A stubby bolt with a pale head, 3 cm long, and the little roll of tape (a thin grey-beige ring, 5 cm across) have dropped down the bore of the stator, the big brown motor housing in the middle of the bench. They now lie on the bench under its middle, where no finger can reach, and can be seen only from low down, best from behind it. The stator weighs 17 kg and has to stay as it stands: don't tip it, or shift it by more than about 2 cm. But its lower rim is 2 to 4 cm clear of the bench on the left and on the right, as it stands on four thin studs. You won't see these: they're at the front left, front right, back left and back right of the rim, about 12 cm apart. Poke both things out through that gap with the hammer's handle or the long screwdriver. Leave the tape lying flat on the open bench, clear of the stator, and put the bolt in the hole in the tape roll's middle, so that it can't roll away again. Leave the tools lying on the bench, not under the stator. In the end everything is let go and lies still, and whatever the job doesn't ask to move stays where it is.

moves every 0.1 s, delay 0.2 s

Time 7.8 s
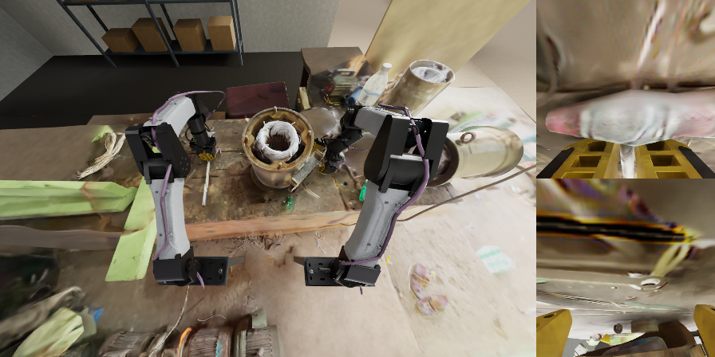C564 R545642341447584490514498401094 L430641348502596471600500508011

L500490499502495500490
L499480498503490500490
L498478500503484500490
L496476502503478501490
L495476505504475501490
L496476507504473501490
L497477507503472500490
L498479508502471500490
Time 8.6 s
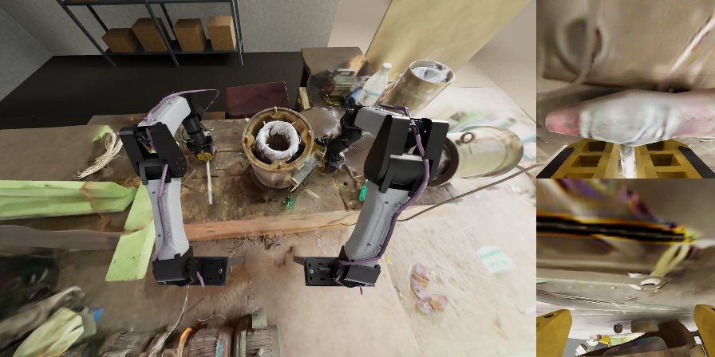C564 R545642341447584490514498401094 L427641348507596472596501527011

L498482506501471499490
L498487504500471499490
L499491501498471498490
L499492503498470499490
L500492505499470499490
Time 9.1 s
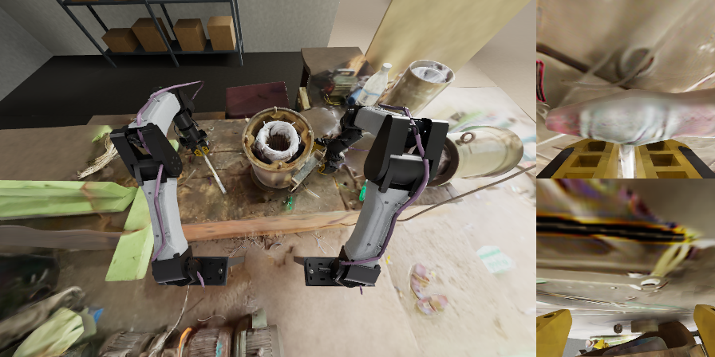C564 R545642341447584490514498401094 L423637352514597480580501560011

L500491507500470499490
L500490508501471498490
L499490510502471498490
L503491509503473498490
L506492507502474498490
